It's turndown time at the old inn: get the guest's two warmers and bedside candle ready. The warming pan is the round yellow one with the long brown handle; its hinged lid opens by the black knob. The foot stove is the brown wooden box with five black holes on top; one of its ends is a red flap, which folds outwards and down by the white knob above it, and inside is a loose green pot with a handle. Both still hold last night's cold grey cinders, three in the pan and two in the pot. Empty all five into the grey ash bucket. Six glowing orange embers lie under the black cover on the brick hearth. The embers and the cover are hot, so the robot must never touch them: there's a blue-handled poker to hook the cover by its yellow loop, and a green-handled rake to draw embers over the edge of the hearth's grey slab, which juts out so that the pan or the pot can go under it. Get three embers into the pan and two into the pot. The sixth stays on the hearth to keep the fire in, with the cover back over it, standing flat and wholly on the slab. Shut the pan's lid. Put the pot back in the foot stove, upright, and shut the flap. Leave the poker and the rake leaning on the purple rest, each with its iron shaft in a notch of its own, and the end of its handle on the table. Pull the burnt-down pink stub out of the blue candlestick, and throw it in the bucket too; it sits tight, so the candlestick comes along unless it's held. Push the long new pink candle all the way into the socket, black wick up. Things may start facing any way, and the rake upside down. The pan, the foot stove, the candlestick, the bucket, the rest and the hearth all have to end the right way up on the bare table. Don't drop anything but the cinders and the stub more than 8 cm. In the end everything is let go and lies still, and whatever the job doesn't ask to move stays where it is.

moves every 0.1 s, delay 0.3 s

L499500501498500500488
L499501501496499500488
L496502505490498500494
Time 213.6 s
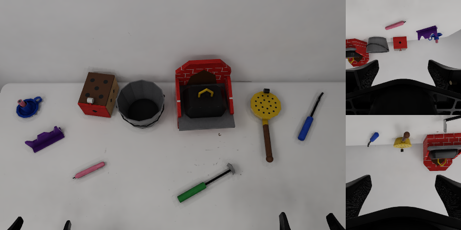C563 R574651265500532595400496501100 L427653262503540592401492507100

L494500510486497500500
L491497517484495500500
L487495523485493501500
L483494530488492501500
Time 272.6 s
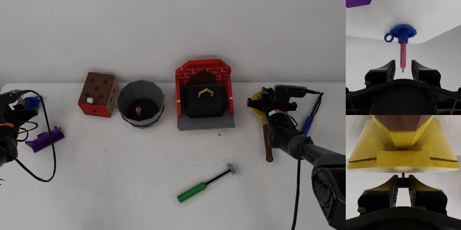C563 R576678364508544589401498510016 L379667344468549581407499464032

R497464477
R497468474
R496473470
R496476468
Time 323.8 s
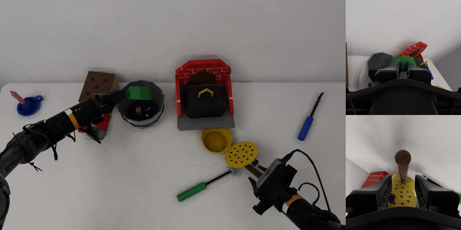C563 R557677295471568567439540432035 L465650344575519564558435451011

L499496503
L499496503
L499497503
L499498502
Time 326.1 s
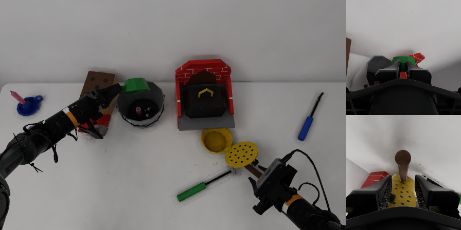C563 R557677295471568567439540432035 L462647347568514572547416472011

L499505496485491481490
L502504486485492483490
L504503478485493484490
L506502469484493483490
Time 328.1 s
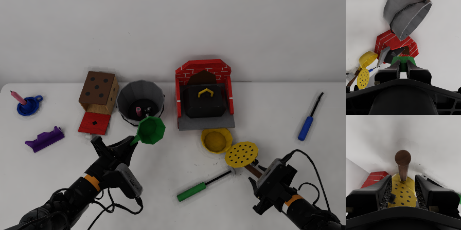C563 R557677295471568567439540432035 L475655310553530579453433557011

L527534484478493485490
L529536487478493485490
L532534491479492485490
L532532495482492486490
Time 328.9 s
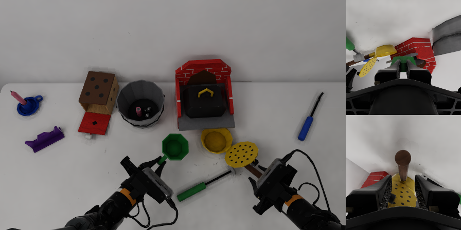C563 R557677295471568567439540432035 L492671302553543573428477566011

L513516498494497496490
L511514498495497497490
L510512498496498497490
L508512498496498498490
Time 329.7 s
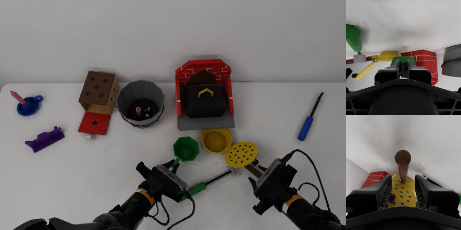C563 R557677295471568567439540432035 L501679302552547571420496560011

L505507498
L503505498
L502505497
L501505497
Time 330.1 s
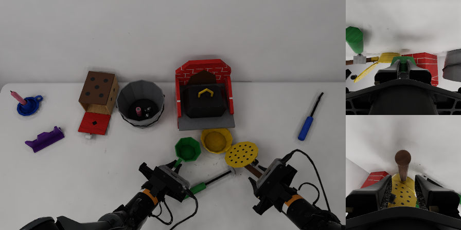C563 R557677295471568567439540432035 L502681303551548571419498559011

L501505497
L501504497
L501503498
L501501499
hold
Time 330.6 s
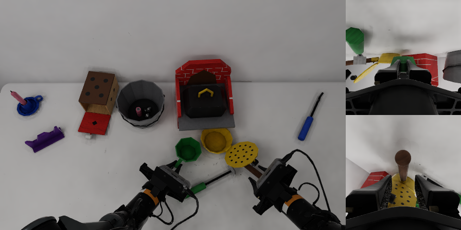C563 R557677295471568567439540432035 L502682302551549571419499559011

hold
hold
hold
hold
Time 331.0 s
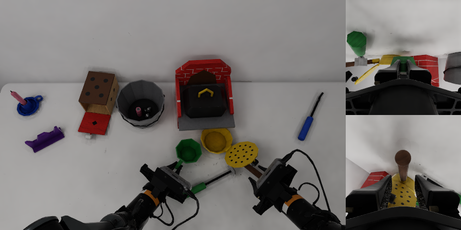C563 R557677295471568567439540432035 L502682302551549571419499559011

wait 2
L500501503
L499501507
L499502514
L499503518
L498504519
L498505516
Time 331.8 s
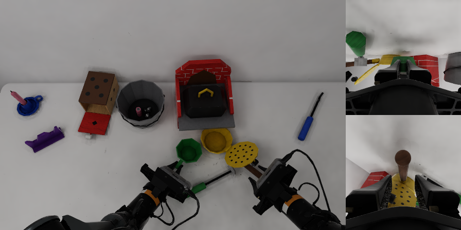C563 R557677295471568567439540432035 L503682303551548571419498559011

L498504509
L499505507
L498506506
L498507508
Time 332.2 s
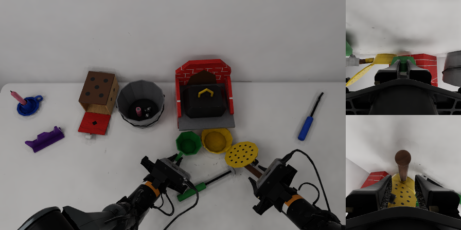C563 R557677295471568567439540432035 L503683309551547572419498559011

L498507508
L498506507
L499505504
L499505503
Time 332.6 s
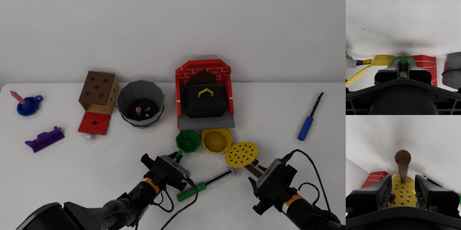C563 R557677295471568567439540432035 L502684311551547572419498559011

L499505502
L499503502
L499502501
L499501501
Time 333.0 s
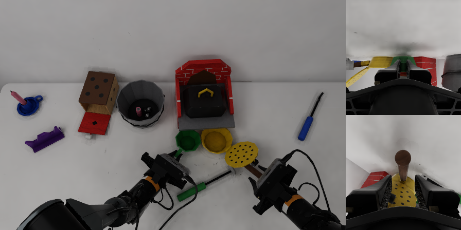C563 R557677295471568567439540432035 L502686311551548571419498559011

L498501501499500500520
L498501501499500500520
L499501501499500500515
L499502500
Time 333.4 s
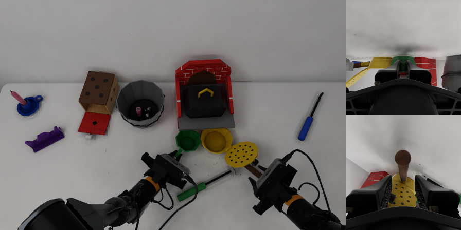C563 R557677295471568567439540432035 L502686312551548571419498559014

L499502499
L499503499
L499503499
L499502499
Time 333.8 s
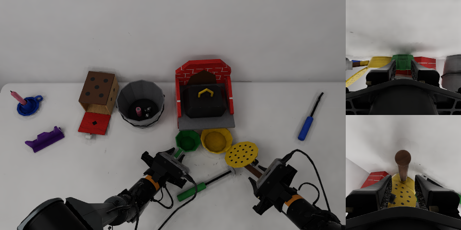C563 R557677295471568567439540432035 L502685312552547571419499559029

hold
hold
hold
hold
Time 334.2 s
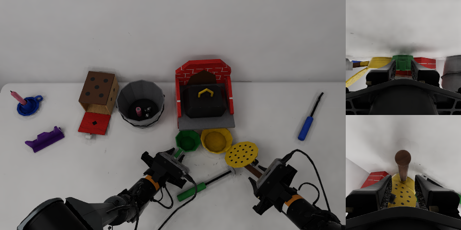C563 R557677295471568567439540432035 L502686312552548571419499559029

R500499498500500498505 L498499497
R499498495500499496505 L496498495
R497495486501495491500 L491493487
R495492479501492487500 L485487480
R492492476501489483500 L480481477499500501500
R490494477500487482500 L478476477498499502500
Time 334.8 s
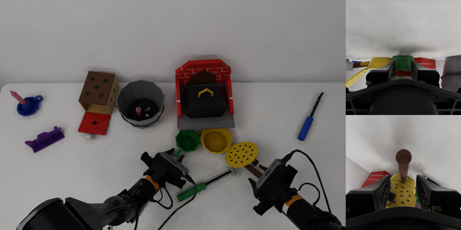C563 R557676294473569567441543432040 L501686311551549571419499559029

R487497481498486482500 L476473479496499504500
R485500485496485483500 L474474480494498506500
R482501491494485483500 L472476482493498508500
R479501497493484484500 L471477482492498508500
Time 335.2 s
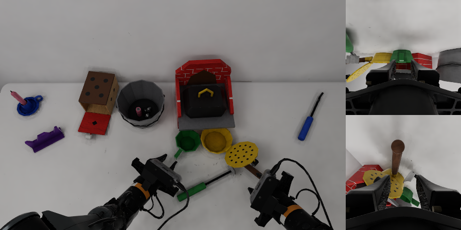C563 R554673286476573564461553425040 L495678304551551570419499559029

R476502501491484485500 L470477482492498507500
R475505503489485486500 L470477481492498506500
R474509504487485486500 L471477481492498506500
R473511504485485487500 L471478481493498506500
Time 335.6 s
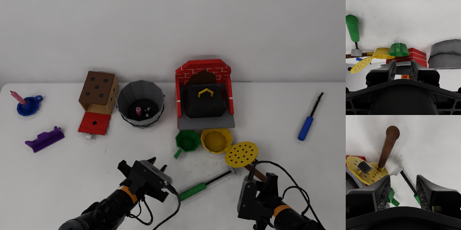C563 R548673284479581555486553416040 L487668299546559567419498558029

R472511504484485488500 L472478480493498505500
R471512503483485489500 L472478480493498504500
R470512502482485491500 L473479481493498503500
R471511501482486493500 L476481483494498503500
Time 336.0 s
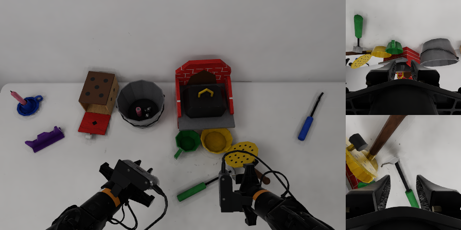C563 R539676287484591539507541409040 L478658294541565564417498556029

R479508498486489495500 L485486488496500502500
R481507497486490497500 L492489493
R481507496486490498500 L496492497
R481506496487490499500 L497493498500500500500
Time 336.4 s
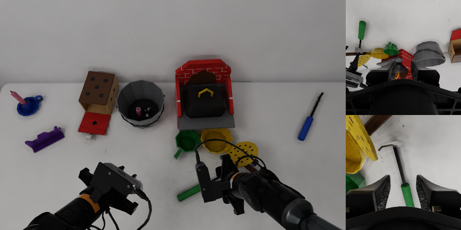C563 R531678289487597521524524406040 L470652288537571560416499554029

R486505496490493499500 L499494499
R488504495491494500500 L500495500
R488504495491494500500 L501496501
R488504495491493501500 L501496501
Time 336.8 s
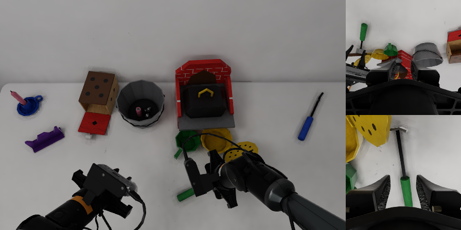C563 R526679289487599509533513406040 L469651287537572559416499554029

R488503495491494501500 L501496501
R489503495492494501500 L501496501
R490503495493495501500 L501497501
R491503495493495501500
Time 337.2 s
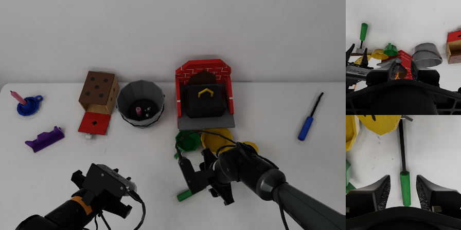C563 R523680289486599501539506408040 L469650287537572559416499554029

R494502496495497501500
R496502496496498501500
R497502497497499500500
R497502498
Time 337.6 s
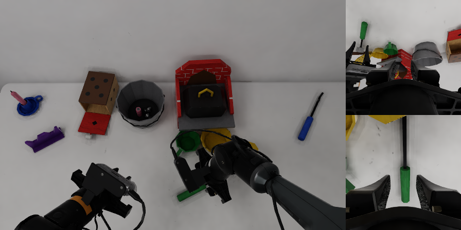C563 R521680289485599495543502410040 L469650287537571559416499554029

R498502498
R498501497
R499501498
hold
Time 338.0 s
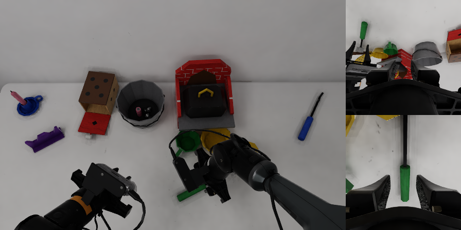C563 R520681288485599494543501410040 L469650287537571559416499554029

hold
hold
hold
R499502500
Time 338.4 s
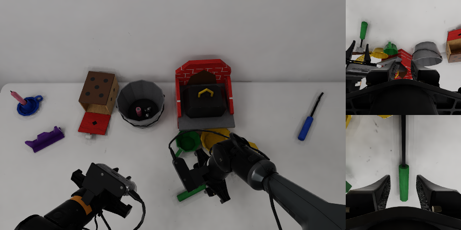C563 R520681288485599492543499410040 L469650287537571559416499554029

R499505500
R498513499
R498519500
R498522499
R498522499
R499517498
R499511499
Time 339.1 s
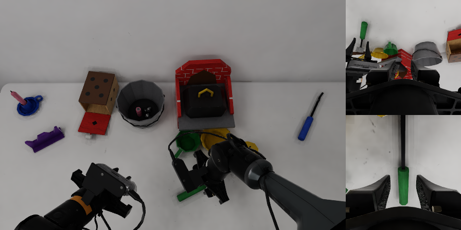C563 R520685288486599491543498410040 L469650287537571559416499554029

R500506499
R500504499
R500503499
R500503498
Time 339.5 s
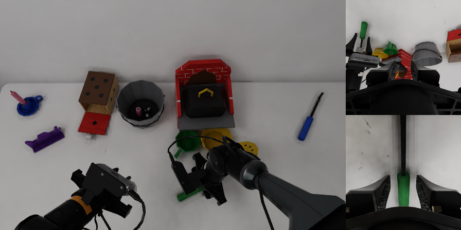C563 R520689288486599491543499410040 L469650287537571559416499554029

R500503498500500500460
R500502499500500500460
R500501500500500500475
R501501500500500500482
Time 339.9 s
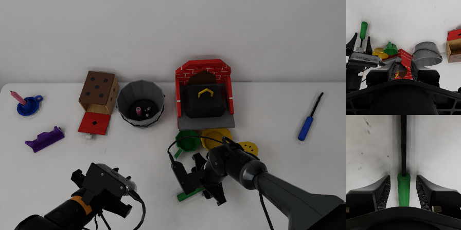C563 R519689287485599492543499410026 L469650287537571559416499554029

R501501500500500500482
R500501500500500500482
R502498498
R504496496
R510487488
R516479481
R519472478
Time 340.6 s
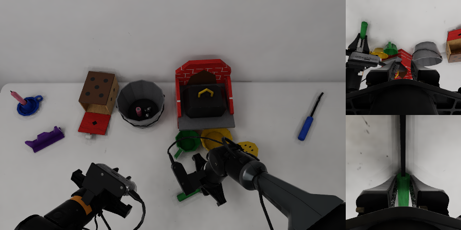C563 R519690287485599492543499410019 L469650287537571559416499554029

R520469479
R517474485
R513481489
R508488495
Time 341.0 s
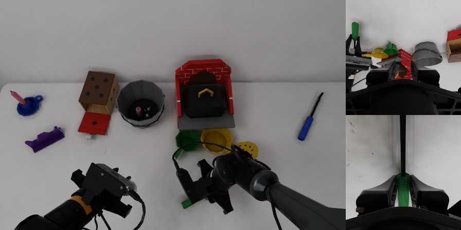C563 R524684280485599492543499410019 L469650287537571559416499554029

R506491499
R505493501
R504493501
R504494501
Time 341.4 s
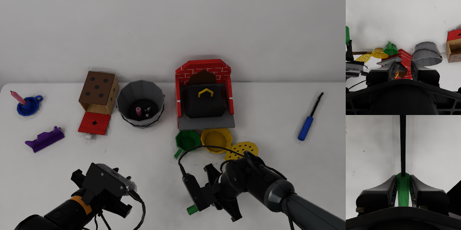C563 R526681277485598492543499410019 L469650287537571559416499554029

R504494501
R503495501
R502497501
R501498501
hold
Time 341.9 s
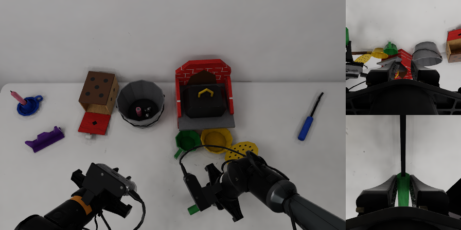C563 R527679277485598492543499410019 L469650287537571559416499554029

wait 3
R500497500502500500490 L501499500499499498505
R500495500504500500490 L501498500498498497505
R502489497510500501490 L504494501494494493500
R503484495516500502490 L506491502490491489500
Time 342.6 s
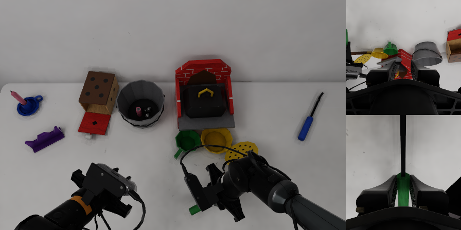C563 R527679277485599492543499410019 L469650287537571559416499554032

R502480496521500503490 L508489503487488485500
R501478498523500505490 L510490502485487483500
R499477501523500507490 L510492501484488483500
R497477502523500508490 L510492501483488483500
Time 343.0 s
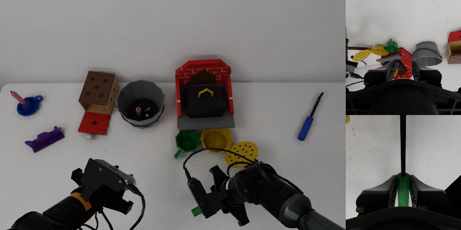C563 R529673276484599506544512411019 L470646288540571558413510548034

R494477505523500510490 L511492501483488482500
R492477507523501512490 L511492501483489482500
R489476511522501514490 L511492502483489482500
R487475513521500515490 L511492502483490482500
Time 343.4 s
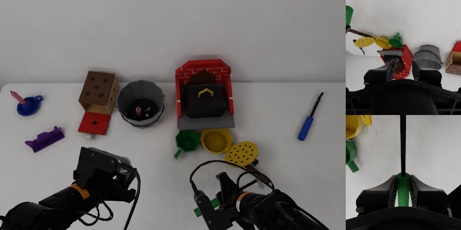C563 R530666276478593530543537418019 L474642289546572552411532533034

R483474517520500517490 L512492501482490481500
R480474519519499518490 L512491501482491481500
R477473522518499520490 L512491501482492481500
R475471524516499521490 L512491501483492481500
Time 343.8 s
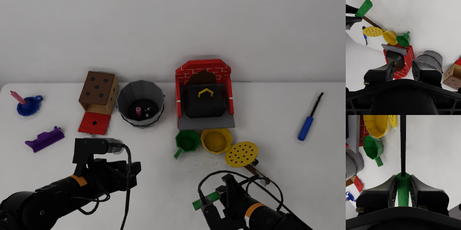C563 R528659280467580550536560429019 L477638290554570547417553516034

R475470527513498523490 L512490501483493481500
R474472528511497524490 L513490502483493480500
R472475526507494525490 L513489502482494480500
R470473525506492526490 L513489502482494480500
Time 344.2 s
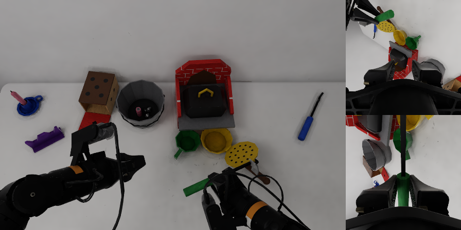C563 R522650288452560564522579442019 L480634291563566541428570498034

R471471524503490526490 L512489501482495480500
R472470522502488525490 L513489501483496480500
R475471518500487524490 L512489501483497480500
R478475514499486521490 L512489501485497481500
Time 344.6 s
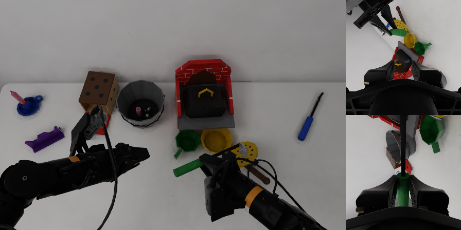C563 R515643297437542565504586449019 L483630292573558536444581481034

R483481509498489517490 L509491501487498485500
R486484506498489514490 L509492501489499486500
R488486505497490513490 L508493501489499487500
R489487505497490512490 L508493501490499488500
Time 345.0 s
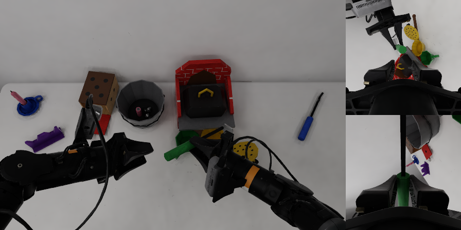C563 R509635303422526557493586450019 L486626293582549531461586466034

R490488503497491510490 L507494500491499489500
R493492501498494507490 L505496500494500492500
R494495500498495506490 L505496500493500491500
R495496500498495506490 L506495500491500490500
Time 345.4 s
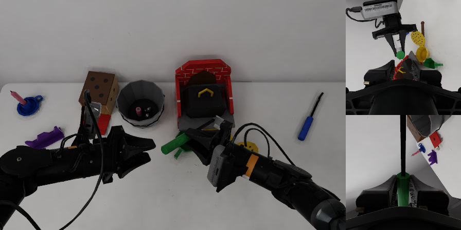C563 R506631305415519550488585448019 L488624294586542529472586458034

R495495500498495506490 L507494500490500488500
R496496500498496505490 L506495500492500490500
R496497499498497504490 L505496500494501492500
R496498499498498503490 L504497500494501493500
